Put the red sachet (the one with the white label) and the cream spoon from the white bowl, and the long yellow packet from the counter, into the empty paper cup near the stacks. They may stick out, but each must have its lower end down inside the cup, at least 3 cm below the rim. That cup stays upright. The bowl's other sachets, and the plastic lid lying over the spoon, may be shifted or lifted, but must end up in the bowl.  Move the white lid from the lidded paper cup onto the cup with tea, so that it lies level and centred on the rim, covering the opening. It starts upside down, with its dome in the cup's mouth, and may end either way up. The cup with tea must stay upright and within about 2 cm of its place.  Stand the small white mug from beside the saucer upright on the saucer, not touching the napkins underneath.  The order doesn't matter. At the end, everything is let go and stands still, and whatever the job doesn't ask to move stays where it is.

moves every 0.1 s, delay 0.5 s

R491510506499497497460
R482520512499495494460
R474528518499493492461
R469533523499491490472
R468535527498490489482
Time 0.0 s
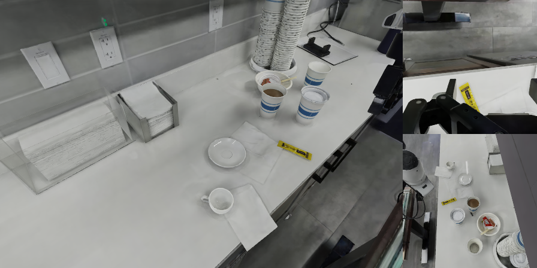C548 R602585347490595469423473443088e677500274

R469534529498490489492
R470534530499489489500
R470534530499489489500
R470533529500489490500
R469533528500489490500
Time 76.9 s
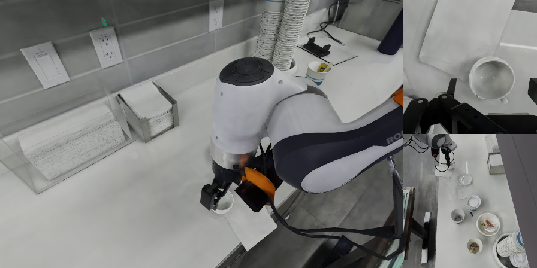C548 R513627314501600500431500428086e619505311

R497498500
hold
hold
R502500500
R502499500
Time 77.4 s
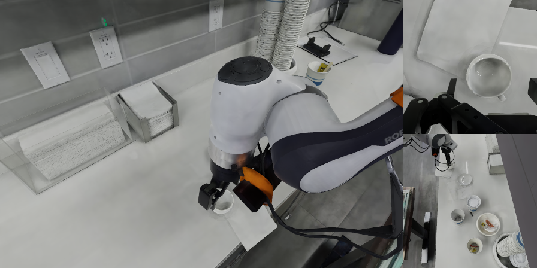C548 R511626315499600500431500428086e618506311

hold
hold
hold
R502507501
R502514501
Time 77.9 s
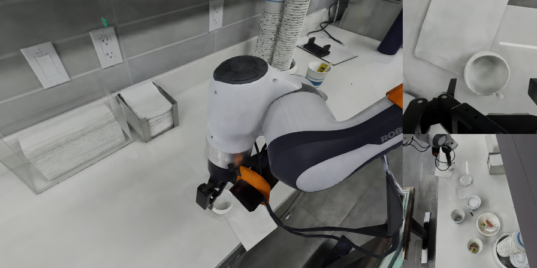C548 R511626314500600500431500428086e618506312

R503519501
R502517500
R501517500
R500515501
R500514501
R500513502
R500513502
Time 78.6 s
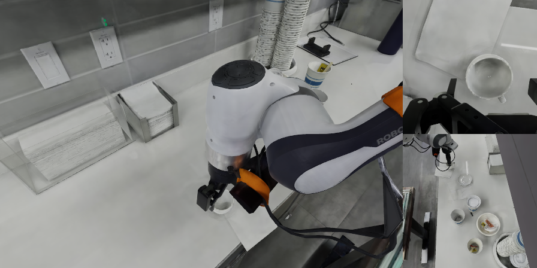C548 R512629314502600500431501427086e617507313

R500513501
R500512501
R500509501
R501506501
R501504501
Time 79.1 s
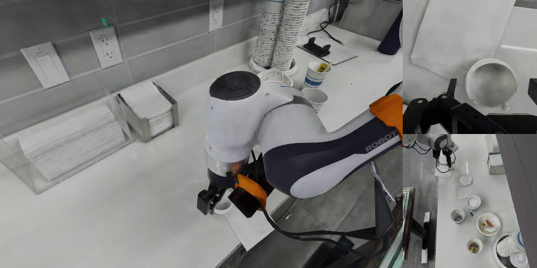C548 R512633314503600500431501427086e615508314

R501503502
R501503501
R502501501
R502499501
R502498501
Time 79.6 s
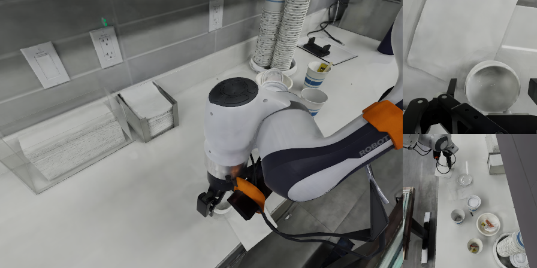C548 R512635314502600499431501428086e614509315

R501497501
R501497501
R501497501
R501499500
R502500500
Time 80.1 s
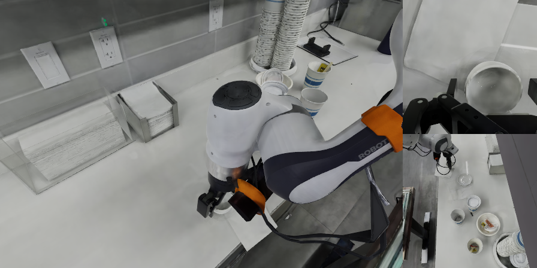C548 R512636314501600499431500428086e614509314

hold
hold
hold
hold
hold
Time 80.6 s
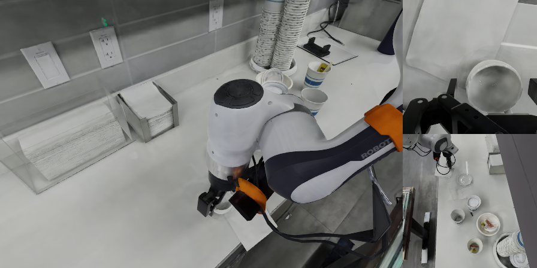C548 R512635315500600500431500428086e614509314

R499500500500499500460
R499500500500499500460
R499500500500499500460
R499500500500499500460
R499500500500499500460
R499500500500499500460
R499500500500499500460
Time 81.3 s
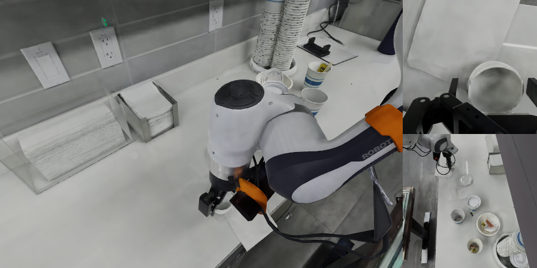C548 R512636315500600500431500428072e614509314

hold
hold
hold
hold
R499482500
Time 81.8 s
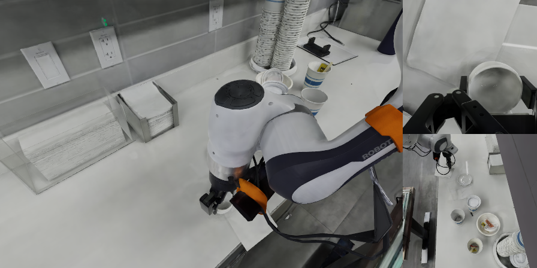C548 R512636315500600500431501427063e615508313

R499464500
R500465500
R502471498
R504483496
R504493496497501499490
R504498495497501498490
R504499495496501498490
R503499496497501499490
R501498498
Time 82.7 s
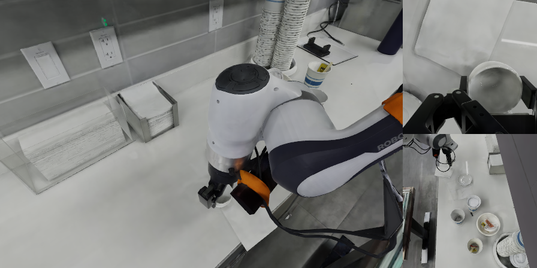C548 R511627316499600503432502426063e617506312

hold
hold
hold
hold
hold
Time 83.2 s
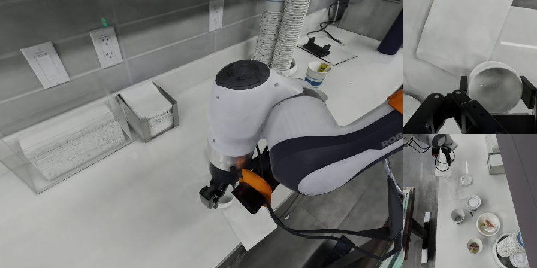C548 R512627314500600500432500427063e618506311

R502498515
R505497530
R507497543
R506498537
R506498538
R506499538
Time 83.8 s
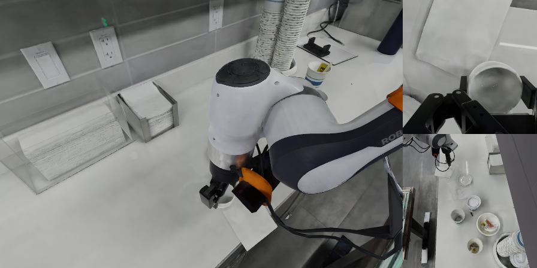C548 R512627315500600500432500427063e618506312

R507498542
R505499533
R505500535
R505501537
R505502540
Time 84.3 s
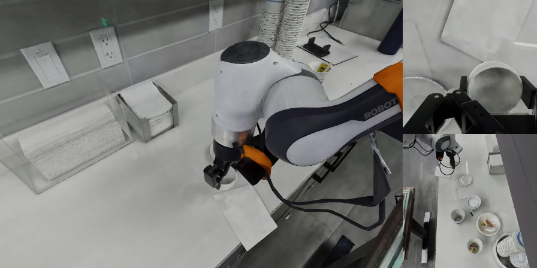C548 R515626329500600500431500427063e620506314

R504503534
R502507529
R500511524
R498514520
R497515518
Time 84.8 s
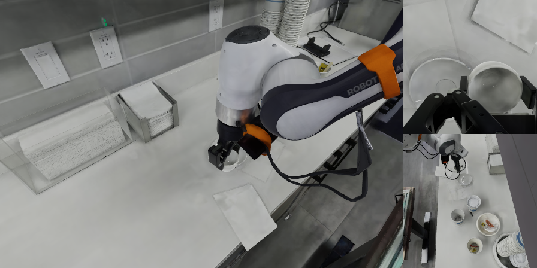C548 R518625344500600500431500427063e621506317

R496514516
R495513515
R495511514
R495511513
R495511513
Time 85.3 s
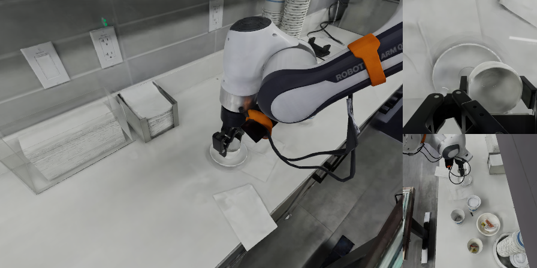C548 R520626353501600500431501427063e622506320

R495511513
R495511511
R494510509
R494509507
R494508505
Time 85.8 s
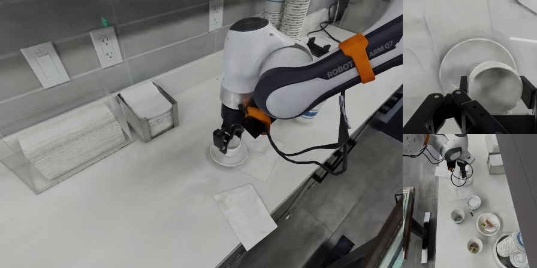C548 R521627356501600500431500427063e621507321

R494508505
R494508505
R494508505
R495506505
R497504503
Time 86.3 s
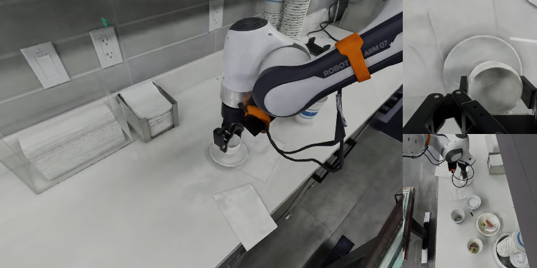C548 R521628358501600499431500428063e621508323

R498501501
hold
R500498499
R501498499
R502499500
R502499500
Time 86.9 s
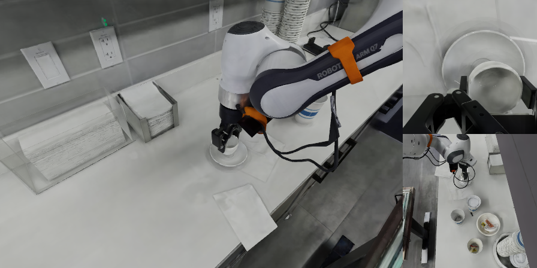C548 R519630359500600499431500427063e619509324

R502499500
R502499500
R502499500
R502499500
R502502499
R502505499
R502508499
R501510499
R501513498
R500512498
R500510498
R499508499
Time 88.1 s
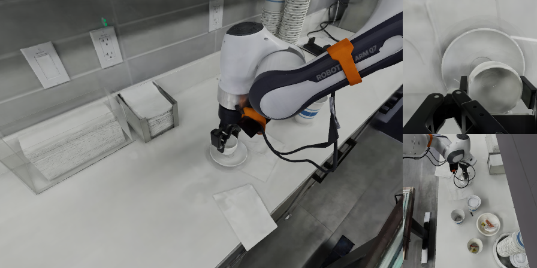C548 R519630359500600500432500427063e619510324

R499506499
R499505499
R499505499
R499505499
R500504499
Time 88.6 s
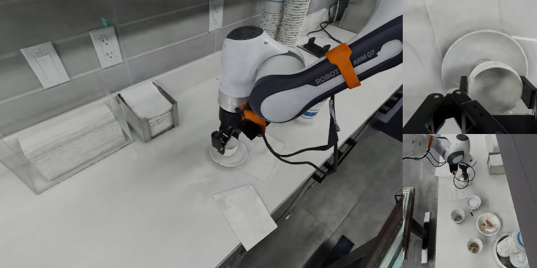C548 R520632359501600500432501427063e619510324

R500502499
hold
hold
hold
R500499500500500500523
R500499500500500500523
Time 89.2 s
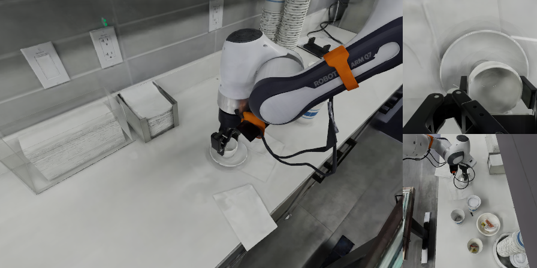C548 R519634359500600500431500427063e618510325

R500499500500500500523
R501499500500500500515
R501499500500500500506
hold
hold
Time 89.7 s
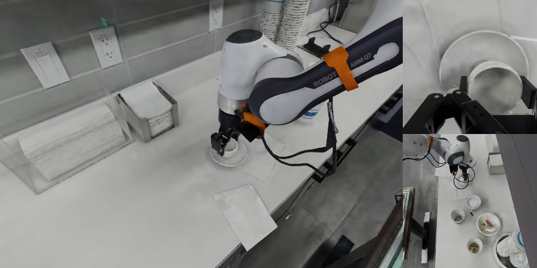C548 R519634359500600500431500427071e618511325

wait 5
R501477500
R501455500
R501434499
R502422497
R502440494
R502465494497498499500
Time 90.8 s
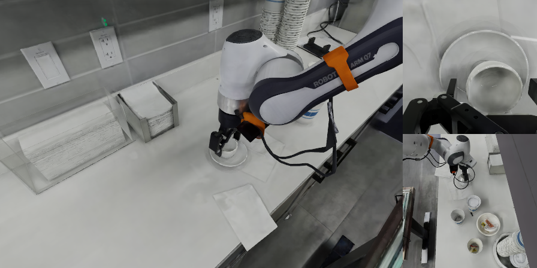C548 R519633359500600500431500427086e619509323

R502489494496497499500
R501502494495497499500
R500506495495497499500
R499505495495497499500
R499504496495498499500
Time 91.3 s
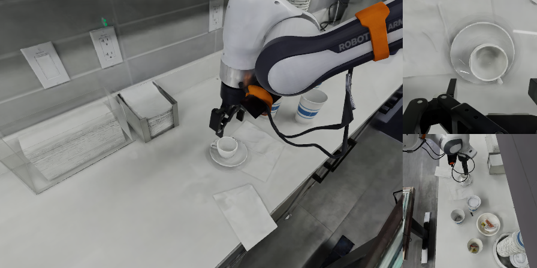C548 R519610361499600505430503429086e624505318

R498502498497499500500
R497499500
R496498501
R497498500
R498499500
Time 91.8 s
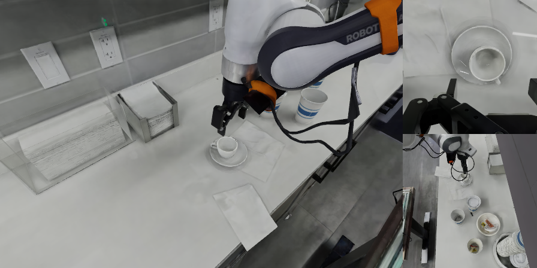C548 R520611359501600502431502427086e625504317

hold
hold
hold
hold
hold
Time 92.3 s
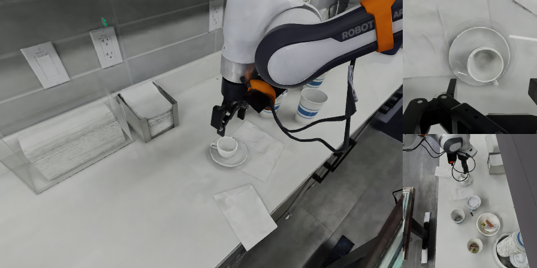C548 R519611359500600500432500427086e625504318

hold
hold
hold
hold
hold
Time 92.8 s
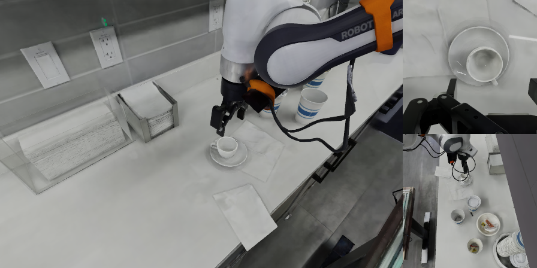C548 R519611359500600500432500427086e624505318

hold
hold
hold
hold
hold
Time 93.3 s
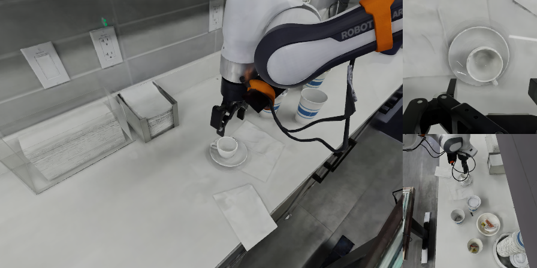C548 R519611359500600500432500427086e624505318

done
